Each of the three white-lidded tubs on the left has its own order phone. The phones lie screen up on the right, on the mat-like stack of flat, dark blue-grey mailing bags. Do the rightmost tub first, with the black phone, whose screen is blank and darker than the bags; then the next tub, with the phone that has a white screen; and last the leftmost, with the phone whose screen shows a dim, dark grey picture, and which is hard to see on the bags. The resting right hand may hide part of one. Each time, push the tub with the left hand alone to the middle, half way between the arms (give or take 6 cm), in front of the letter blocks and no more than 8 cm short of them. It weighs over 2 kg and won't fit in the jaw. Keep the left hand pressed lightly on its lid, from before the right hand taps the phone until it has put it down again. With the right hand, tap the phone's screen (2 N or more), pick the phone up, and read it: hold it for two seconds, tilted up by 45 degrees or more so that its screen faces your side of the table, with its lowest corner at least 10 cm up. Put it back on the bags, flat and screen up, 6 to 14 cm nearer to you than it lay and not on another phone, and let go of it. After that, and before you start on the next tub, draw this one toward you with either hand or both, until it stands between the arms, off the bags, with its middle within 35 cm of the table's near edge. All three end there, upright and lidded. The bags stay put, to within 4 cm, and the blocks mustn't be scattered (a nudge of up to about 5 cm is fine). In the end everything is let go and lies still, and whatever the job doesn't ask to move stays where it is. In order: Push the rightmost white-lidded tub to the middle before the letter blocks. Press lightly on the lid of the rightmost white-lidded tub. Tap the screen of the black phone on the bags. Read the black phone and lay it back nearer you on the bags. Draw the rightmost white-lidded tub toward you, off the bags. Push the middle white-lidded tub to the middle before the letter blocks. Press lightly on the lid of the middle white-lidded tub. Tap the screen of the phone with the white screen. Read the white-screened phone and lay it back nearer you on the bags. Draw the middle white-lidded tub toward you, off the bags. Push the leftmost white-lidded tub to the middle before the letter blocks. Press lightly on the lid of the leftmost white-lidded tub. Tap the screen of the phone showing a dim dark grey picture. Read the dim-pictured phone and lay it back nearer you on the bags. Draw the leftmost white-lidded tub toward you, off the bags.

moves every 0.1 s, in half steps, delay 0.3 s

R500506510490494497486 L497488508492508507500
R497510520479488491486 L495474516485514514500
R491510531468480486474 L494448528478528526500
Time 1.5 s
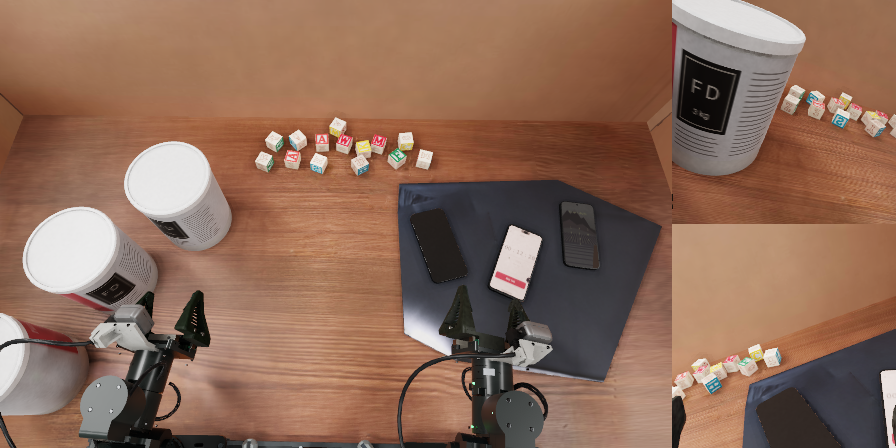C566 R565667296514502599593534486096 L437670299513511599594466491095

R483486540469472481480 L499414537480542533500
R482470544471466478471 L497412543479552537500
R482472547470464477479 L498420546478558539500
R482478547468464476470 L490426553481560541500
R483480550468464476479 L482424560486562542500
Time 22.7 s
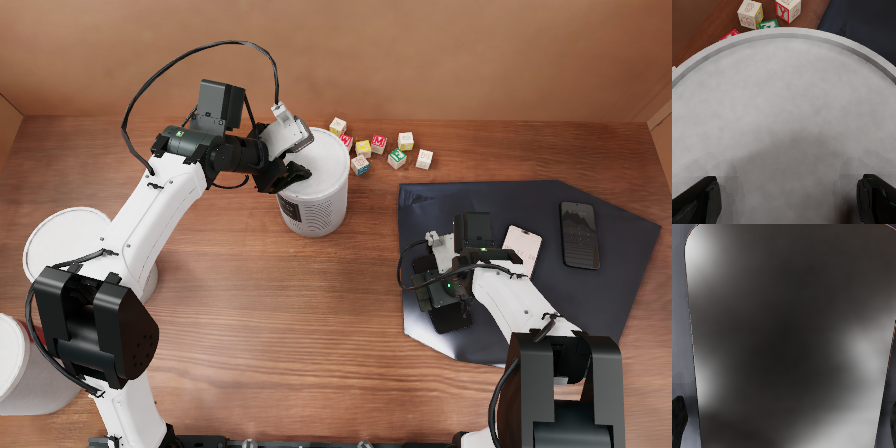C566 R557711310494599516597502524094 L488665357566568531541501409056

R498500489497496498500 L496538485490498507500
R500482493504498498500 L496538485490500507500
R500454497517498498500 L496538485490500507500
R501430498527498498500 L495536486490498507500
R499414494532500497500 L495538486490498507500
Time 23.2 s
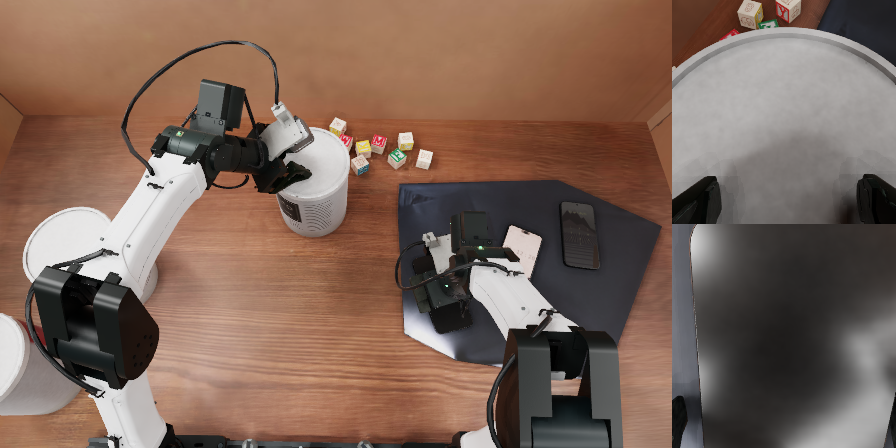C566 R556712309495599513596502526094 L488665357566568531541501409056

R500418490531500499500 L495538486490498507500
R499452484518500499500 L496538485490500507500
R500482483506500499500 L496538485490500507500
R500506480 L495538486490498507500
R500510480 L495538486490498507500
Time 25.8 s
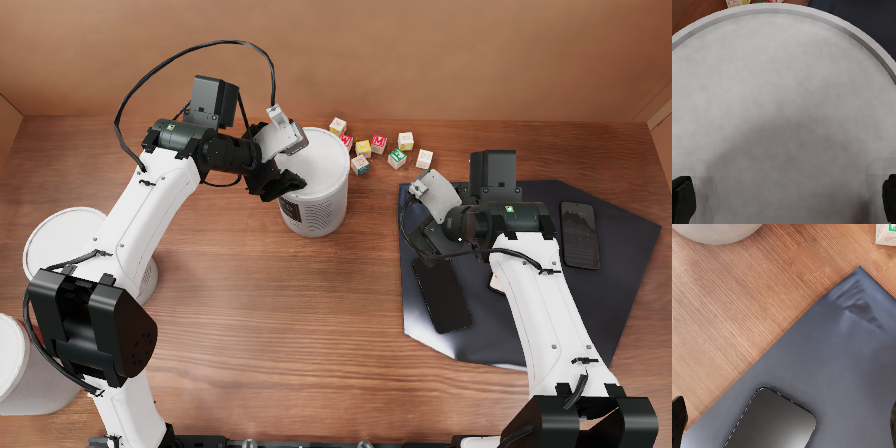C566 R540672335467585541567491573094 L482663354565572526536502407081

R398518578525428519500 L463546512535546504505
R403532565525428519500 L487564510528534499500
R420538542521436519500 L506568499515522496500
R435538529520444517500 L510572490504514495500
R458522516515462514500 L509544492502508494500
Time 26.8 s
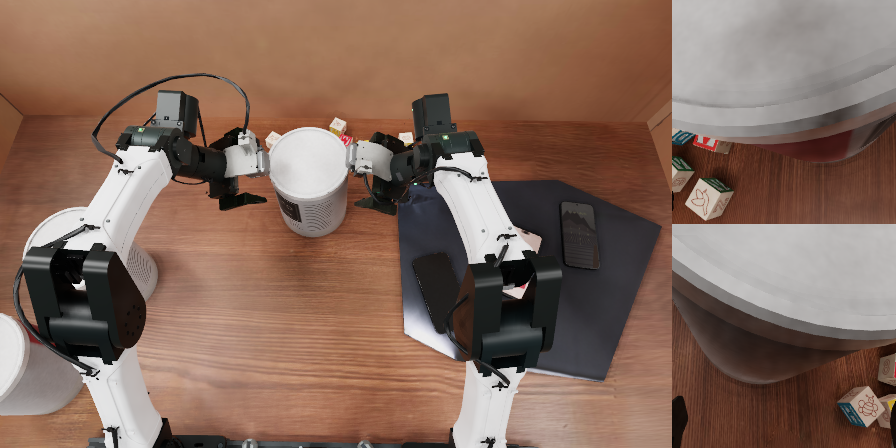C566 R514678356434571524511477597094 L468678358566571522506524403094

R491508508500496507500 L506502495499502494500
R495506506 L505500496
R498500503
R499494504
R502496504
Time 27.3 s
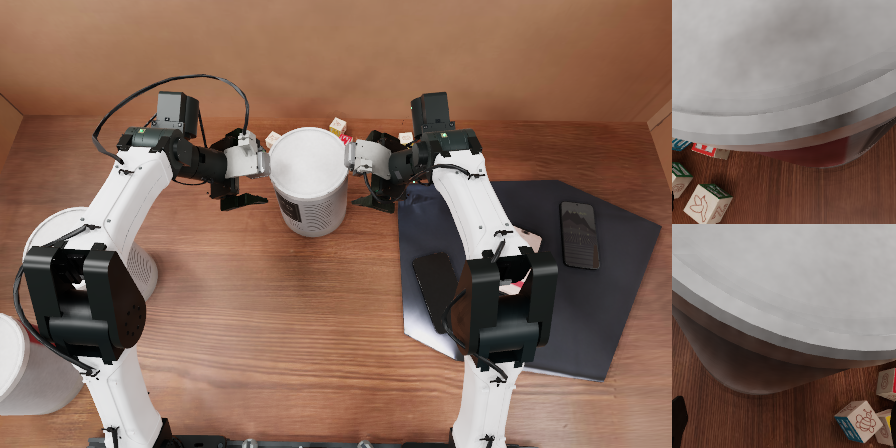C566 R513679357431569522509478597094 L469678357568570521506524403094

R503498502
hold
hold
hold
R479518501497500500500 L514516501497500500500
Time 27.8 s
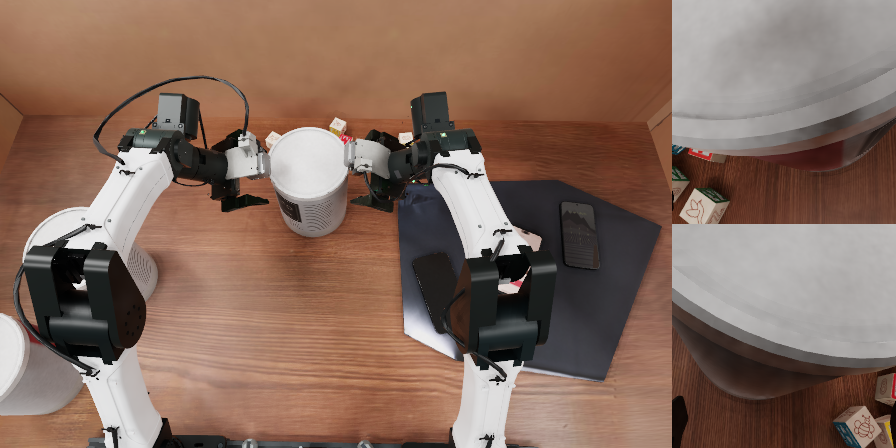C566 R512679358431568522508477597094 L469678357569569521506524403094

R454536501496500499500 L532534501
R438532486490496503500 L544528491492504497500
R433526469484494505500 L554520476484506495500
R441512462481490508500 L555504471484510491500
R428504453481484515500 L558492466485512486500
R427500450482484514500 L555488467488514486500
R430496447485484514500 L552484461490514487500
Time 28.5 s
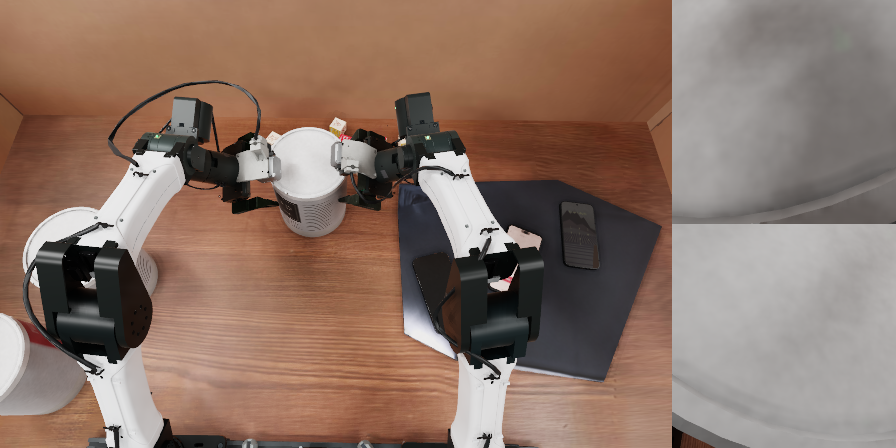C566 R506679359429567523507474596094 L474681357570569520505524403095

R430494434485484514500 L547482451490516487500
R429492421482482514500 L544478438488516489500
R428488400480480513500 L540476417487518488500
R427484384480478513500 L537474402487518488500
R425480370482476511500 L532470389488522489500
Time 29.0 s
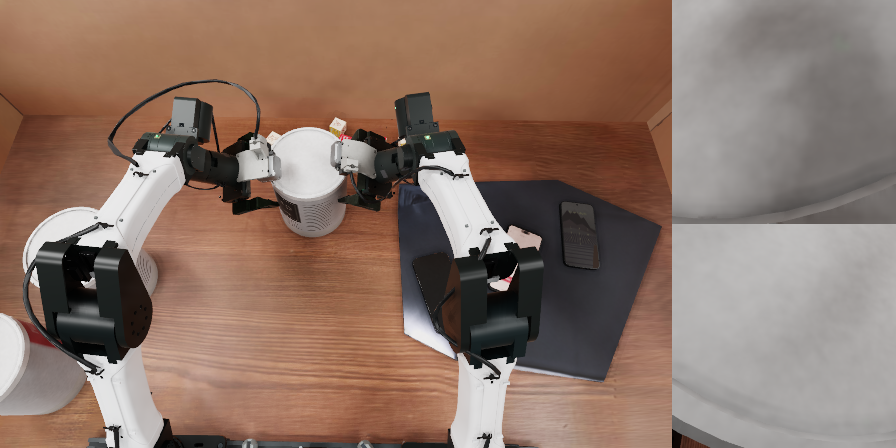C566 R506680358429567522508476597095 L474681356570569519505522403096

R427476362483476512500 L529466382491522488500
R431474382486476512500 L533464407495522486500
R432472381486476515500 L533462410497522488500
R433470376488474516500 L530460407500524487500
R432468365486474515500 L527458395498524486500
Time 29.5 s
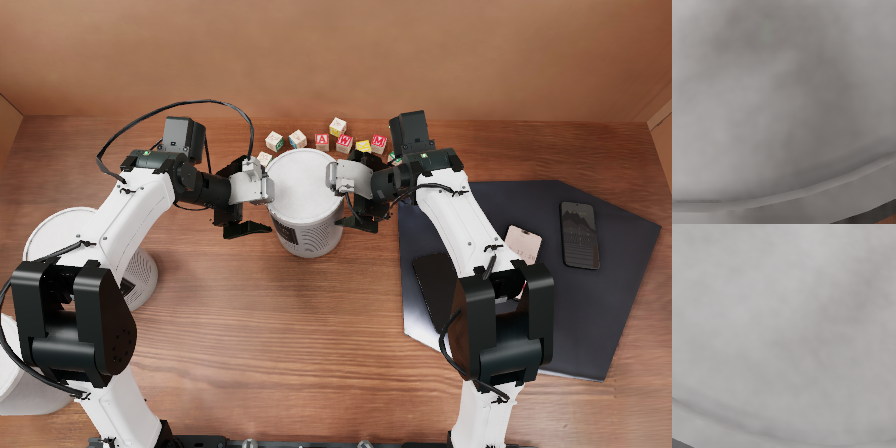C566 R504680344430570515505484599095 L471681340569571511504511401096

R432466361486474515500 L524458393498522486500
R435466360488474516500 L521456396501522486500
R438466363488474516500 L521456400501522486500
R440466364488476516500 L519456402504520485500
R443466364486480515500 L517458402504518485500
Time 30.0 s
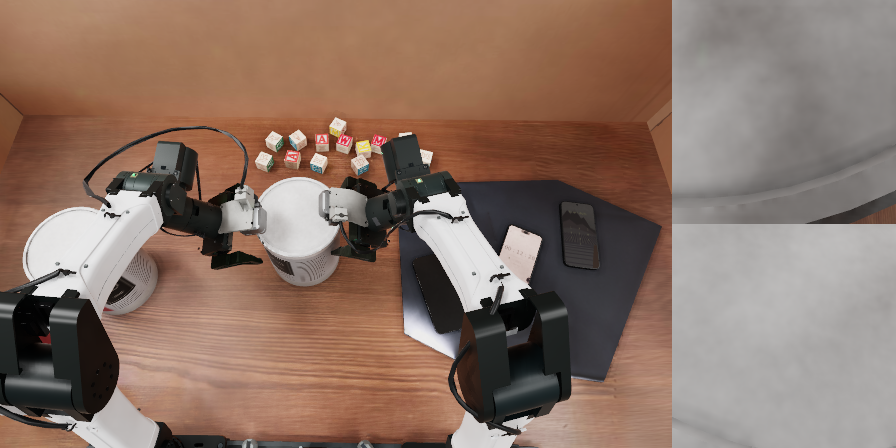C566 R501680328431572509501488599095 L468681324568573503499504400096

R446466363486480515500 L515458401502516484500
R447466364486482515500 L515460401501514486500
R450468367486484515500 L514464402501512486500
R453470367486486515500 L512466401501510486500
R455470368485488516500 L509468402500510487500
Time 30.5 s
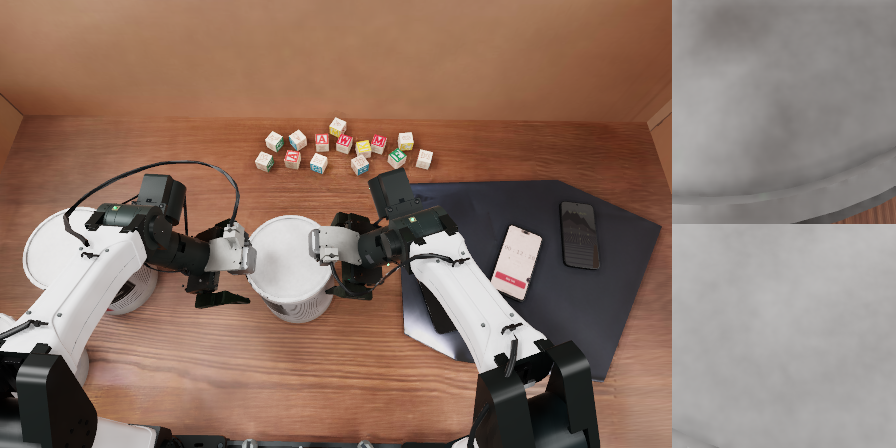C566 R498679310433575503496493600095 L465679305566575497495500400096

R456472369485488516500 L508470403500510487500
R460474371484490515500 L509472406500510487500
R461476373484490515500 L507474405500508487500
R464478372482490514500 L507476405500508487500
R469480396485490514500 L510478427500508487500
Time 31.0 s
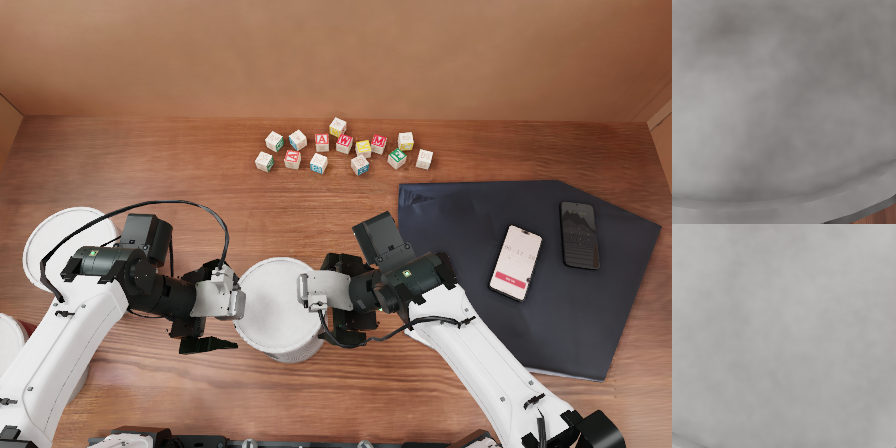C566 R495679291435576499495497600095 L462678287565576493495495400096

R472478408485492514500 L512478438501508486500
R475480413486492512500 L514478442501508486500
R474480418488490513500 L512478444501506486500
R477482427488490513500 L515480451501506486500
R487484458494496511500 L512482484508506486500
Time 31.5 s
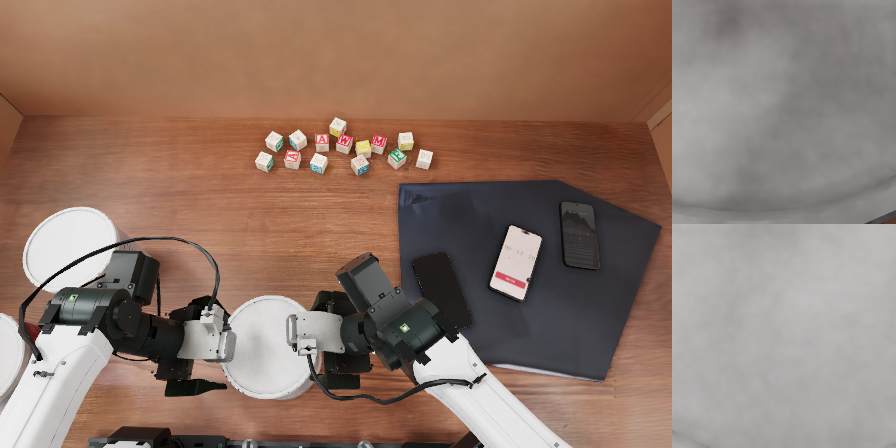C566 R492678277436577497495500600095 L459677273563577491495492400096

R497488480498500509500 L510482507515506486500
R498488486501500508500 L512482511514506488500
R506490485500498507500 L504482508511506488500
R514492485500498507500 L494484505507504490500
R521492486498498506500 L488486506508502493500
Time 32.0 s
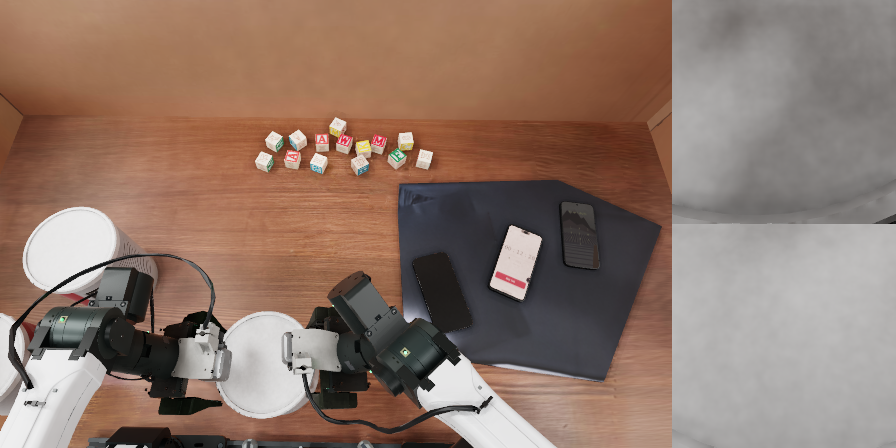C566 R491678272436577496496502600095 L459677269563577492493495400096

R520496483 L488490506505502496500
R529498485 L482484507507504498500
R535494487 L477478507
R530496490 L482476511508502499500
R516494492 L489480514512504501500
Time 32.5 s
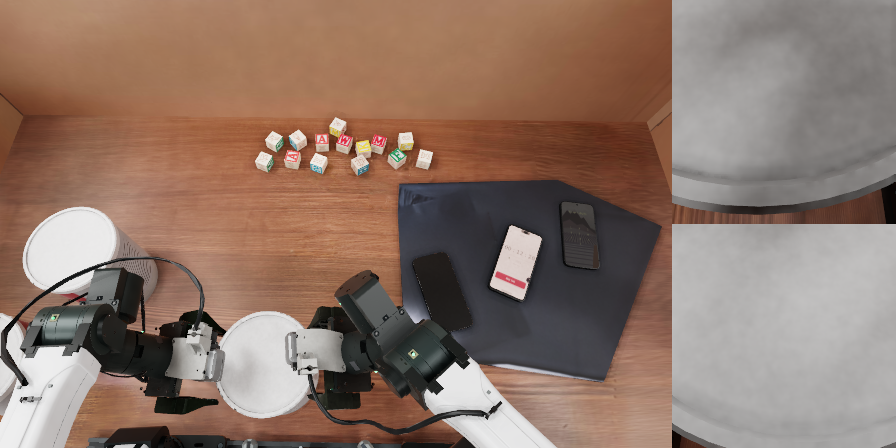C566 R493676272434575495495502600095 L457676269566575492493495400096

R509498492 L494484511509504502500
R509498492 L494486511506502502500
R510498490 L494486511506500502500
R510498493 L496486509506500502500
R508500493 L495490506
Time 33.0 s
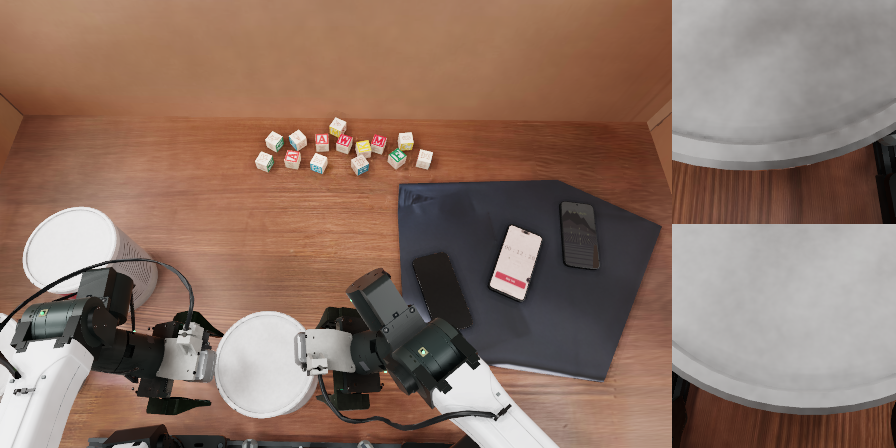C566 R495675271434575494494502600095 L455675269567574492491496400096

R506504495 L496494502
R505508494 L496496502
R504508495
R502506497
hold
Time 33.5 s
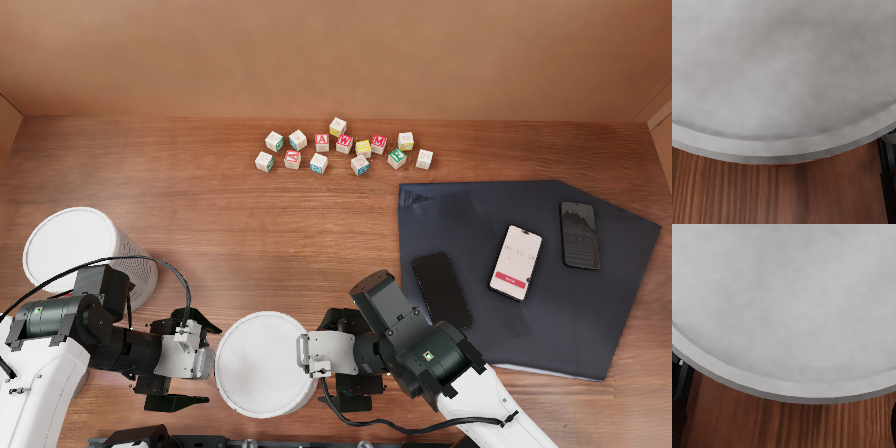C566 R496675271433574495494501600095 L455674270567574493492498400096

hold
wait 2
R508480503498514499493 L495484504505486504500
R515460504497528498493 L488468506507474508500
R529442515497546498484 L477452510509456512500
R538432529498558496487 L468450513506442512500
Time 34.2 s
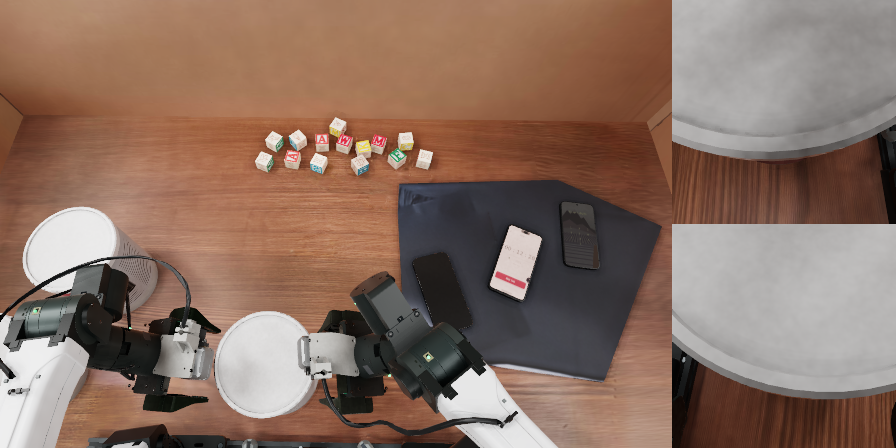C566 R497675270434575494495503600091 L454673270566575495492500400096

R549434542498566496481 L460456517504434511500
R557442548498570496487 L453462519500430510500
R569458552496570495482 L446472524497428508500
R576466555498570493487 L442478526498428506500
R585476560498568493482 L434486530499426504500
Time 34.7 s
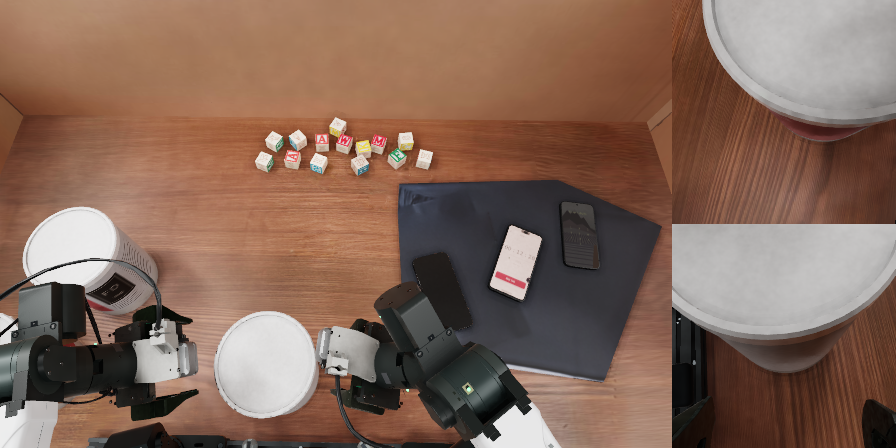C566 R506666271437577512526507596063 L448662273556579525525513404096

R591482559499566494487 L430490532499426502500
R597490561499566494482 L427496533498426499500
R600496561500562493487 L426502534498426496500
R605506560499562492482 L425508533498426493500
R609516558498560493487 L426516532496426489500
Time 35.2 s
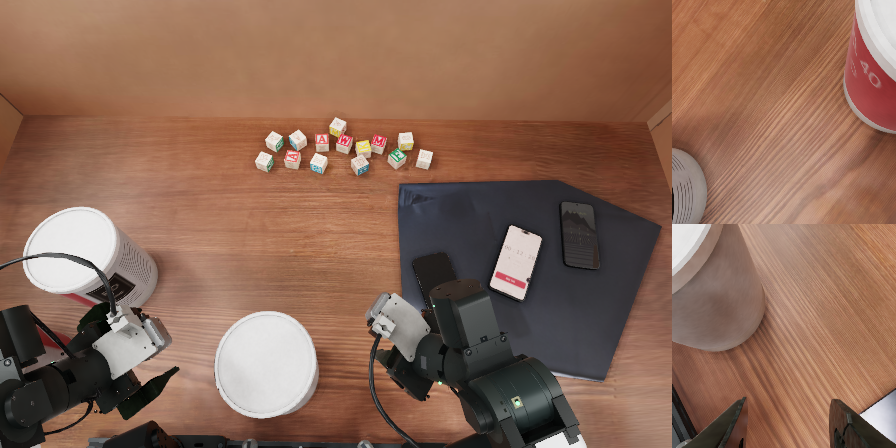C566 R524665280450580534566509575032 L435658279533579551565520427096

R611526559495560494487 L425526529492426484500
R612536560493560492493 L427532527489424482500
R615542557490560493493 L427534527489424479500
R616544555489560492500 L425536529488422476500
R617544554488562493500 L428534526489420474500
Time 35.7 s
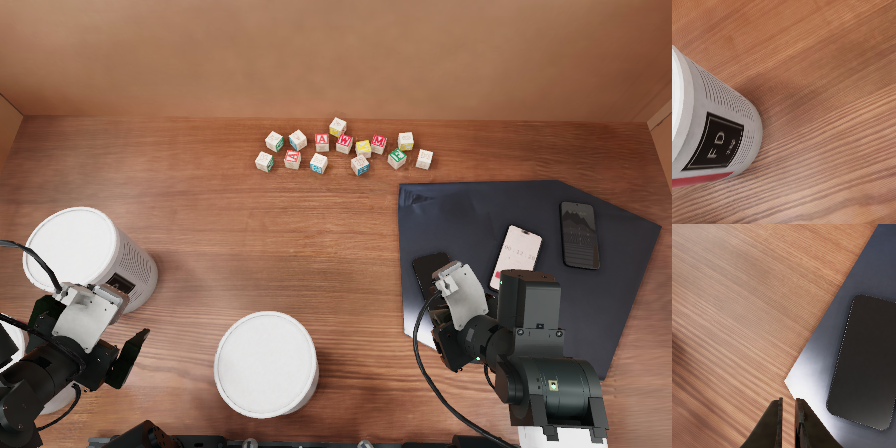C566 R546667291470581550591508542003 L420655287508575565590523463096

R619544552488564493500 L429530524491420473500
R618540549489566494500 L435520523493422472500
R617536548489566494500 L439510527496422472500
R615528550490568493500 L449492524500430477500
R616516553493570492500 L457482523502438481500
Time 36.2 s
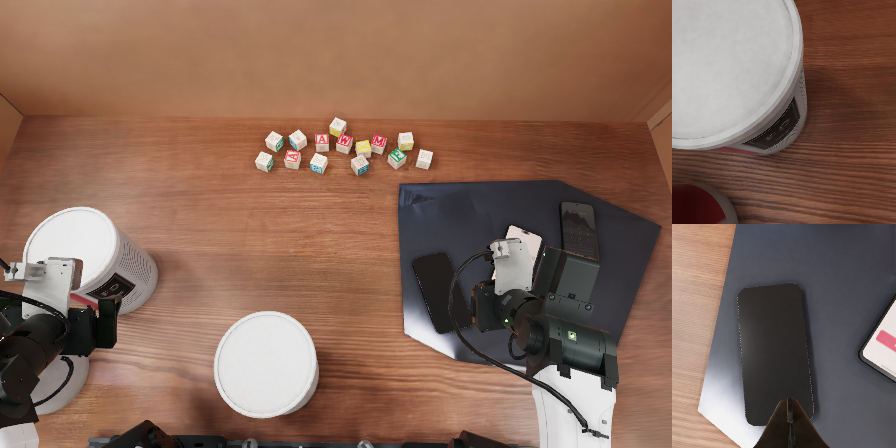C566 R568675302493585553600506504000 L406657294489577562599509507096

R609498552497566490500 L472482517504456488500
R598492547498560489500 L483494510500472493500
R570488533500542490500 L492502504498484496500
R547486523503528490500 L495502504498492499500
R532484517504518491500 L496502505
